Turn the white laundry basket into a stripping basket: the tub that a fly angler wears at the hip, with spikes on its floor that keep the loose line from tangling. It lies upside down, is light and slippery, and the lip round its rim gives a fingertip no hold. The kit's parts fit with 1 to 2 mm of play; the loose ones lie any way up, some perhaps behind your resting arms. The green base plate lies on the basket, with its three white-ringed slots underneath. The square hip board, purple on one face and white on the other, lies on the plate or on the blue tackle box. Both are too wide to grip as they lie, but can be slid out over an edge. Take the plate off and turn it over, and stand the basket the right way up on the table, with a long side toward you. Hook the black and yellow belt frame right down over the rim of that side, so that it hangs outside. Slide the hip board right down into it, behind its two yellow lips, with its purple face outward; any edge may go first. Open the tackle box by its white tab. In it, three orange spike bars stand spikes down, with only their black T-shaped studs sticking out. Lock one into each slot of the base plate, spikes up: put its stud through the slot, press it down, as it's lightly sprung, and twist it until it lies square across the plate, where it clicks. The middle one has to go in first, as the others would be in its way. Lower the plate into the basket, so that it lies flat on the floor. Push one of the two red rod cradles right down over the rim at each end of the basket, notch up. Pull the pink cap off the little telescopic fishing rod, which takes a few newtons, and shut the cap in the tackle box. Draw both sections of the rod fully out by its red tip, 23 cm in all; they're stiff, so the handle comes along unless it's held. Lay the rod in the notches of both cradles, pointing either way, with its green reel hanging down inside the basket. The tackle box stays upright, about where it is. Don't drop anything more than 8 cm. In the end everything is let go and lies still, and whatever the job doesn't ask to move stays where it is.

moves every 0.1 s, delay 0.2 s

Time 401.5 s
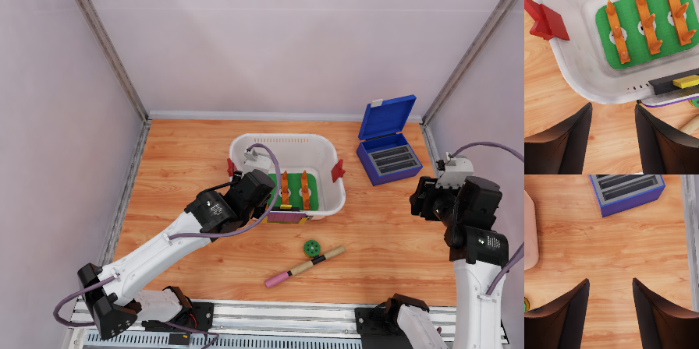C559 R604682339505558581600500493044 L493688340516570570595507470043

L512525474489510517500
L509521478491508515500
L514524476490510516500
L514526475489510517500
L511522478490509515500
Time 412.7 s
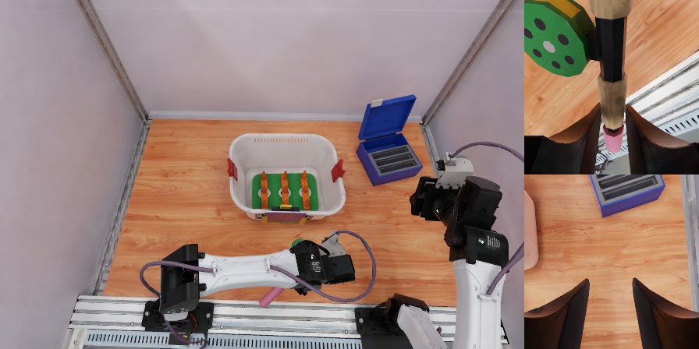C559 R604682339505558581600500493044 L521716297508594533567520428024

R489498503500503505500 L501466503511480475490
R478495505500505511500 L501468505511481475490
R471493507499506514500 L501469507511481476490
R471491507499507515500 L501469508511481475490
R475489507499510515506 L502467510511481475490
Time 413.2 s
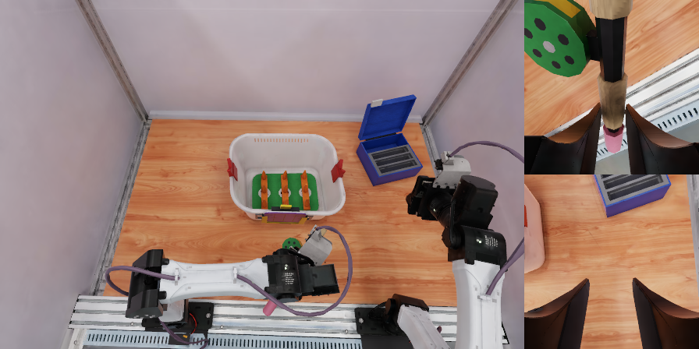C559 R600682339503558581600505492044 L518709294521588542581509442023

R475489506499511516506 L501467510511481475490
R474490505499511517506 L500467513511481474490
R473490505499511517500 L500467514511480474490
R474490505499511516500 L499467516512480473490
R475490505499510515500 L500465517512480473490
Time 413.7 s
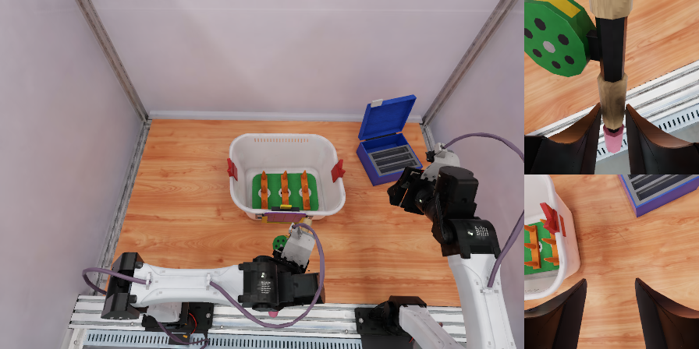C559 R589679342498559581596522486050 L515703294529580553590496457023

R477490506499510515500 L500466518512480473490
R478491505499510514500 L500465519511480473490
R476490506499510515506 L500466521511480473490
R475489506499510515506 L499467522511480474490
R474488507499510516506 L498467522511481474490
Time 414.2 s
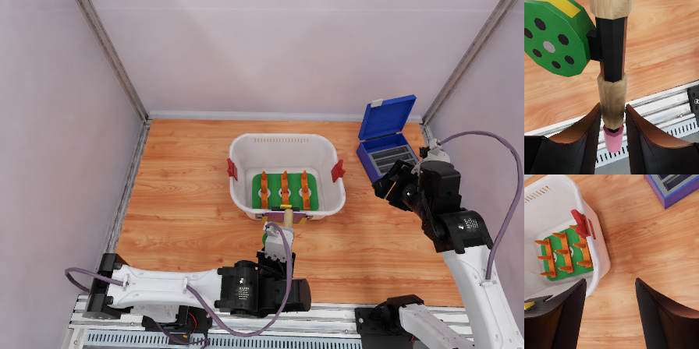C559 R579677345494559580590538478051 L513697297534569564594479473023

R474488507499510516500 L498467523512481474490
R474489507499510516500 L497466524512481474490
R475489507499510515500 L497465525512480473490
R476488507499510515500 L496465527512480472490
R477487508500510514500 L495465529512480472490
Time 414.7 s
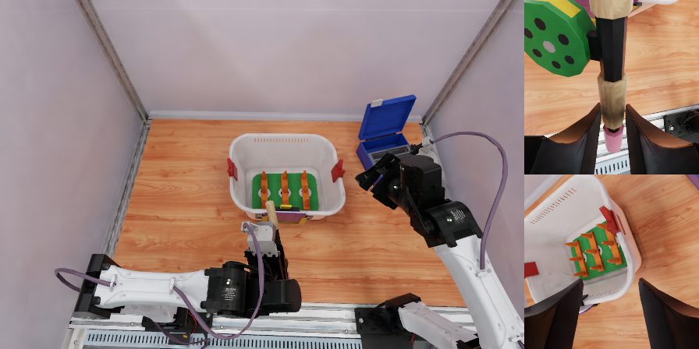C559 R568675347490560580579553470057 L511692302534557575592463486023

R476487508500510514505 L494465532512479472490
R475487508501510515505 L493463534512479472490
R473486509501510516506 L492463538513477471490
R472485510501510516500 L491463539513477470490
R472482512502510516500 L490462541514477469490
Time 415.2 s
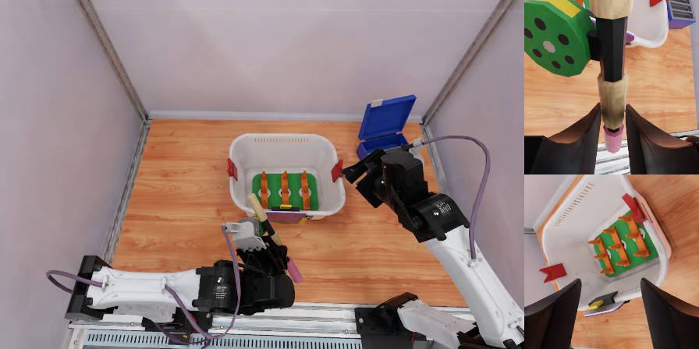C559 R558673349487560579567564463062 L510687309531544584583444498023

R473482513502510516500 L490461543514476468490
R475482512503510516500 L489461544514476468490
R475483511503510516500 L489460545514477468490
R474482511503510516500 L489461545514477468490
R473481511503510516500 L488461546514478468490
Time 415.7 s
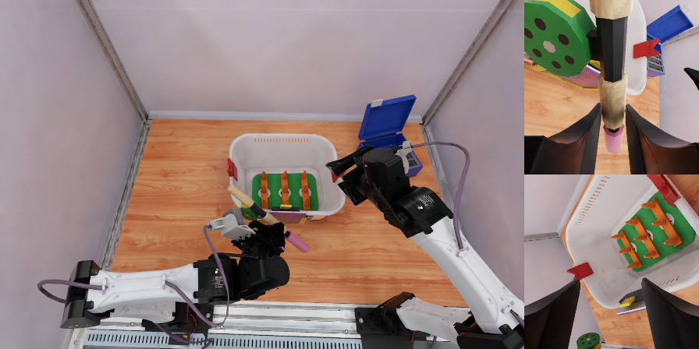C559 R547671351483559579552573456064 L508683322520528594566426508023

R471480512502510517500 L489461547514478469490
R471481512502510517500 L489465548513479470490
R473482512502510516500 L490468546512480472490
R476483510502509515500 L490471541512482474490
R481484509503509513500 L491471534511485476490
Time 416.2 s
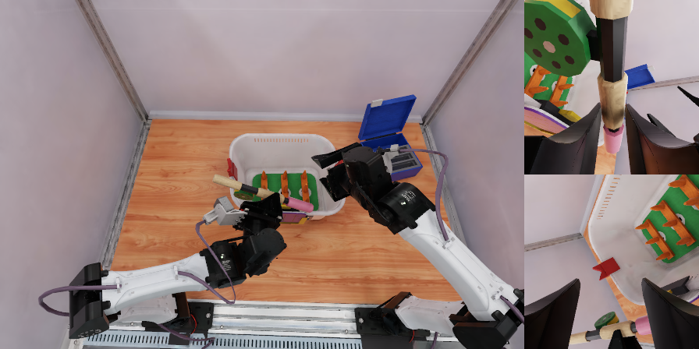C559 R537668354480556580534581452064 L506677340503515599540409513023

R484484508503508511500 L492471528511487478490
R487485507503507509500 L492471524510489480490
R488486507503505508500 L492471520509490481490
R490488506503505506500 L492471517508491482490
R491489505503504505500 L493470514508492483490
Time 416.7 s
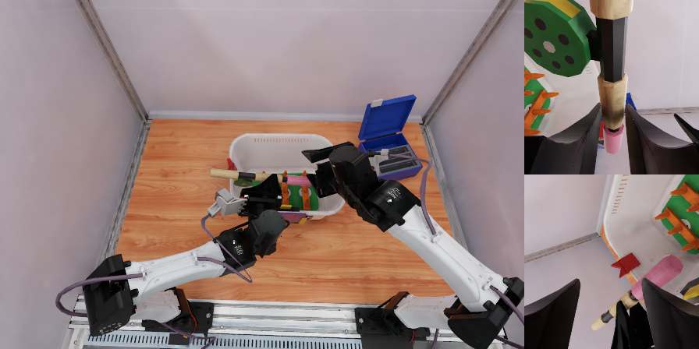C559 R530667356479554581521584450064 L505676351491509599526404511023

R491489504503504505500 L493468513508493483490
R492489504502503505500 L494469513508493484490
R492489504502503504500 L493470513508493484490
R493489504502503504500 L494471512508493485490
R494491503503502503500 L494472508507494486490
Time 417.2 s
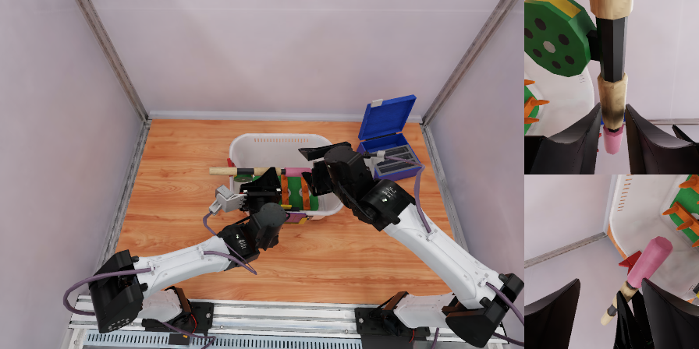C559 R528666357479553582515585449064 L504676356487508599519402511023

R496492502502502502500 L494472506507495487490
R497493502503502501500 L495472504507496488490
R497494501 L494473504506496489490
R497494501 L494474504506496490490
R497494501 L494475503506496490490
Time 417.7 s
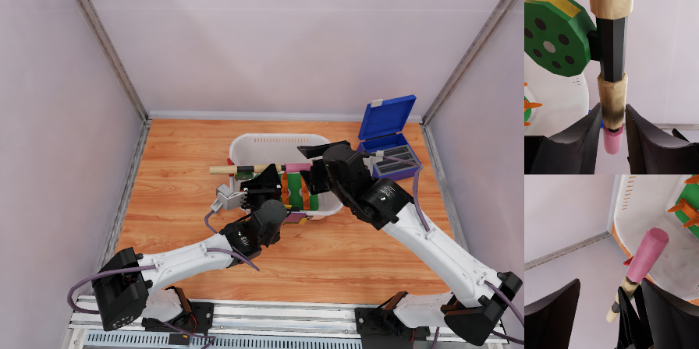C559 R527665358478552583512585449064 L504675357485507599515402510023

R498495502 L494475503506496490490
R498495502 L494475503506496490490
R498495502 L494476503506496490490
R498495501 L494476503506496490490
R498495501 L495477503505497491490
R498495501 L496480503504497492490
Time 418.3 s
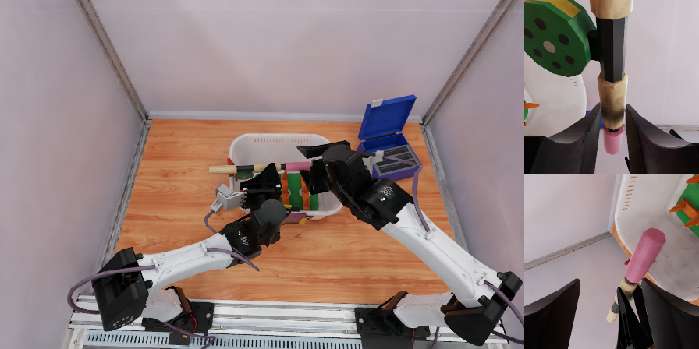C559 R527664358478552583512586450064 L504674357484507599513401509023

R498495501 L496481503504498493490
R498495501 L496483502504498493490
R498496501 L496485502503498494490
R498495501 L496485502503498494490
R498495501 L496485502503498494490
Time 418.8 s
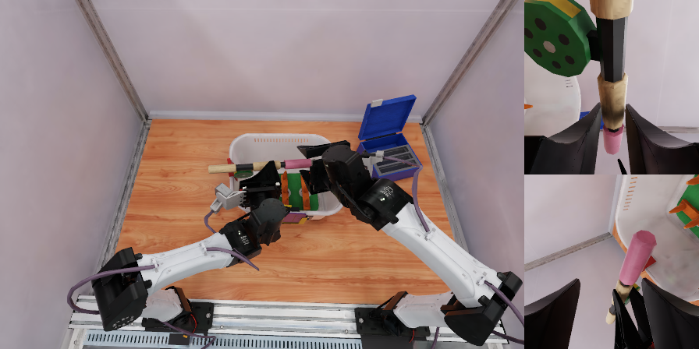C559 R527664358479551583512586450064 L504672358484506599511401508023

R498496501 L496485501503498494490
R498496501 L496485501503498494490
R498496501 L497486501503498495490
R498496501 L497488501503498496490
R498496501 L497488501503499496490
R498496501 L497488501503499496490
R498496501 L498489501502499496490
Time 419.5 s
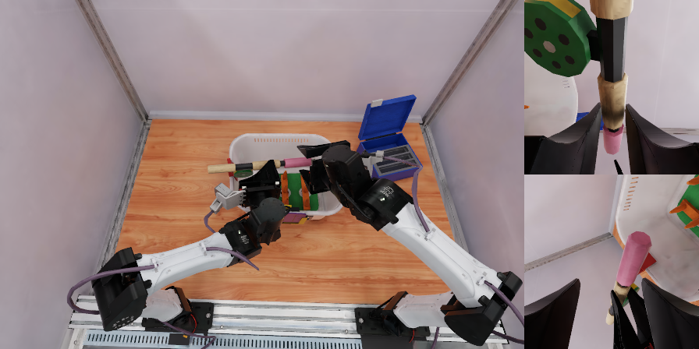C559 R526664358479551583512586450064 L504671358483505598509401507023

R499497501 L498490501502499497490
R500498500 L498490501502499497490
L498491500502499497490
L497490505503498495490
L497489508503497494490
L497489511503496493490
L498489512503496493490
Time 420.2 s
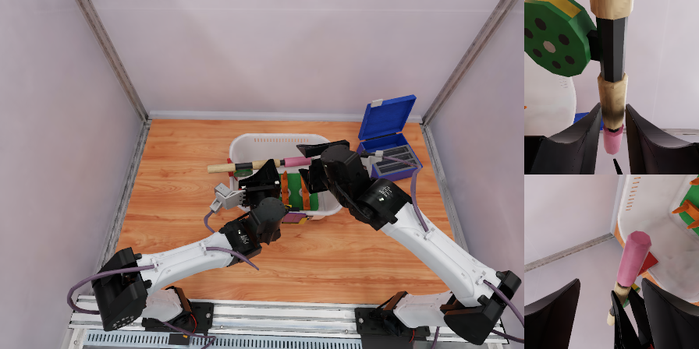C559 R526664358479550584512586451064 L503671358482505598508401506023

L498489511504496492490
L497489510504496492490
L498489510504497492490
L498488507504498493490
L499488504504498493490
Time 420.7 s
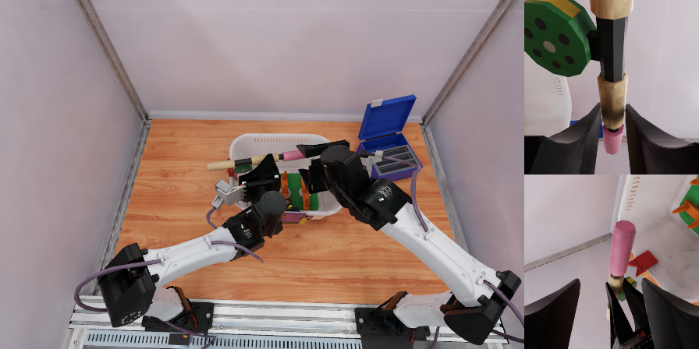C559 R526664358479550584512586451064 L503671362479505598505400506023

L499489502503499494490
L500490501503499495490
L500490501503499496490
L500490501502499496490
L500491501502499496490
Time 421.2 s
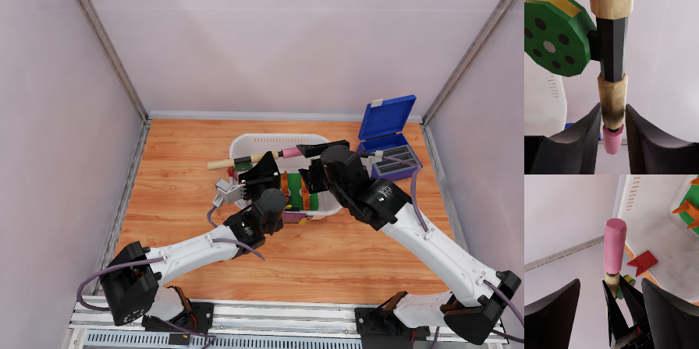C559 R526664358479550584512586451064 L502670364477504597502400505023

L500491501502500496490
L500493500502500497490
L500494500
L500494500
L500494500
L500494500
L500494500
L500495500
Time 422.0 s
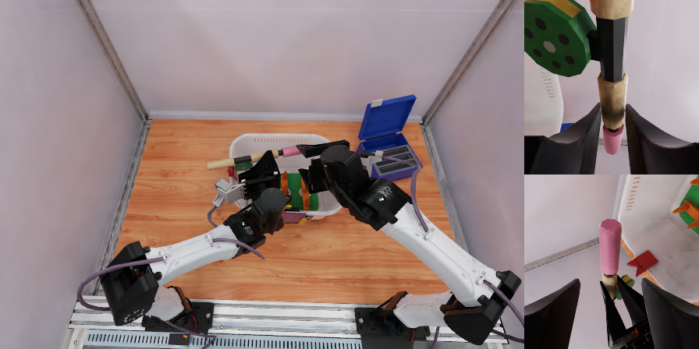C559 R526664358479550584511586451064 L502669364477504597500400504023

L500496500
L500497500
L499498500
hold
hold
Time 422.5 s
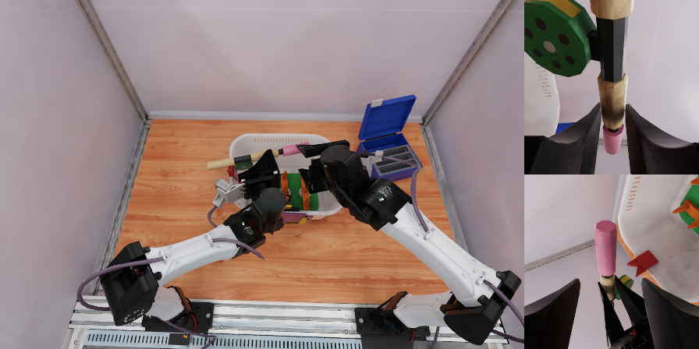C559 R526663358479550584511586451064 L503668364477503597499400503023

hold
R495503510
R492506518500501500500
R491507519
R492513522
R495514520499502499500
R496510518
R497508517
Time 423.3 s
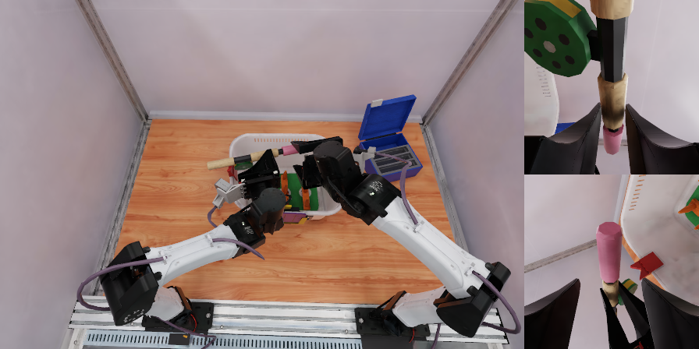C559 R523665362479550584511587451064 L502668364477503597498400503023

R498508516
R500508515
R499509514
R499510513
R498510513
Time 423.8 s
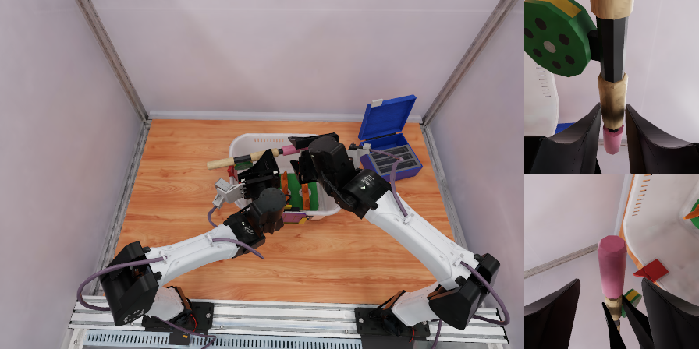C559 R521666367481549585510587452064 L502668364477503597498400503023

R498509510
R498508508
R499506505
R500506504
R500506504
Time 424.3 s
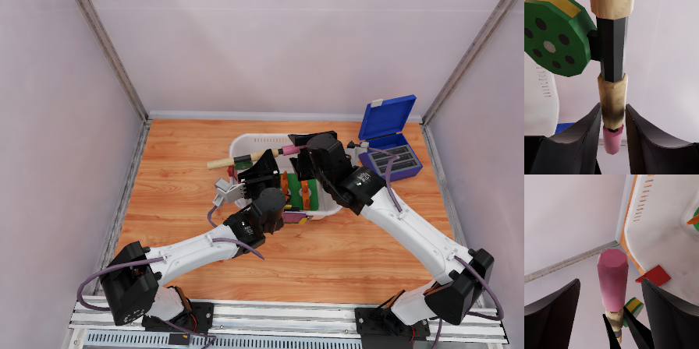C559 R521668370482549585509587452064 L502668364477503597498400503023

R500506503
R500507503498498499500
R499507503498498499500
R500507503498498499500
R500507503
R500507503
R500507503
R500507503
R499506503
R499505502
R499503501
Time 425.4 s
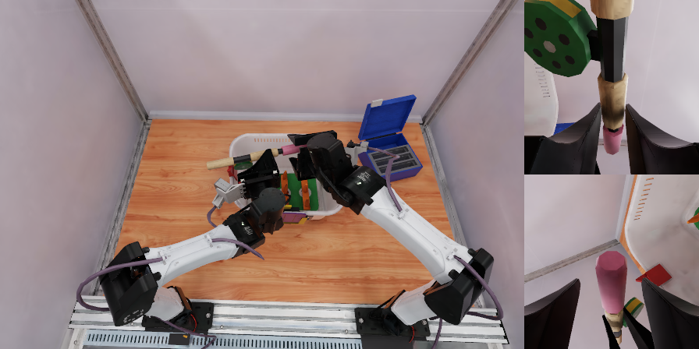C559 R521668370481549585508587451064 L502668364477503597498400502023

hold
hold
hold
R500501500500499499460
R500500500500500499460
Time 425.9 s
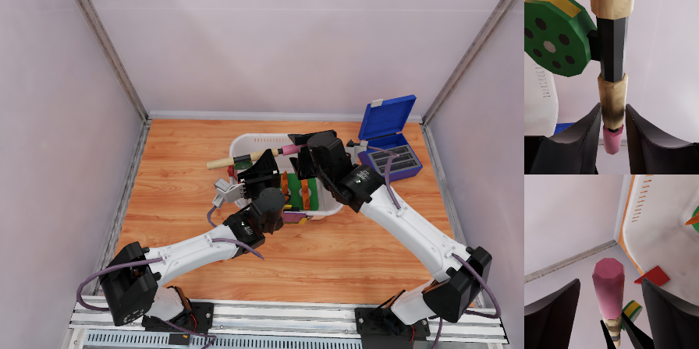C559 R521669371481550584509586451064 L502668364477503597498400502023

R500501500500500499460
R500501500500500499474
R501501500500500499477
R501501500500500499477
R501501500500500499477
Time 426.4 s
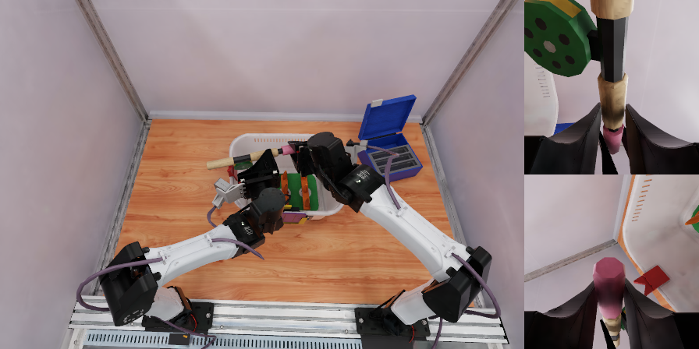C559 R521669371480550584510587451024 L502668364477503597498400502023

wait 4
R508500501
R514501503
R520501504
R525501504
R531500505
R536499506501504499490
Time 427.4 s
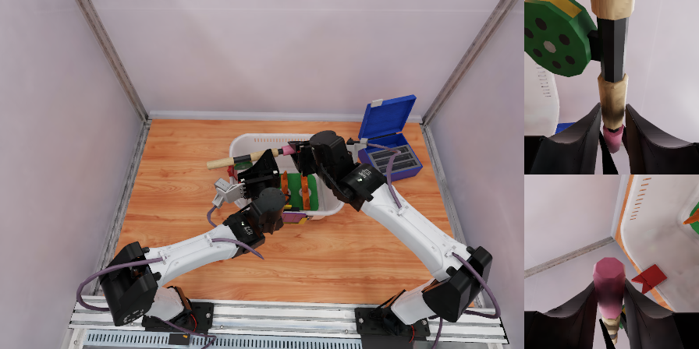C559 R521670371478551583512586450024 L502668364478503597499400503023

R544498508502505499490 L497499500
R551498509502507498490 L494498500501496499490
R548498506502504499490 L497499500
R540498502
R537499501501497501490
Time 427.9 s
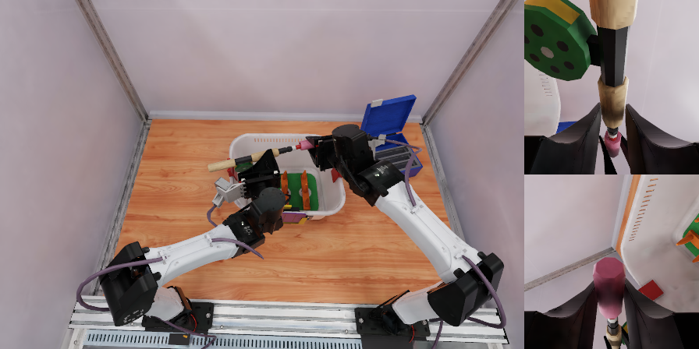C559 R536670376483551584510586450024 L503668364478503598500400503023

R537499501501496501490
R536505505500496501490
R533510507499495500490
R520511505499494500490
R515515507498494500490
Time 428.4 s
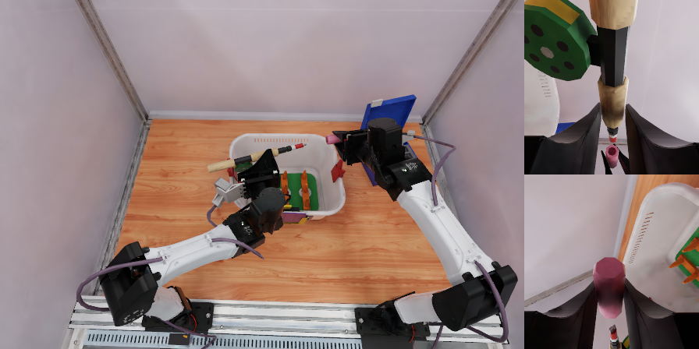C559 R554670380486552584509586449024 L502668364477503597499400503023

R513522510497494500490
R517528514495495500490 L501502500
R520530516494496499490 L501502500
R517527515495496499490 L502502500
R514522513496496500490 L502502500
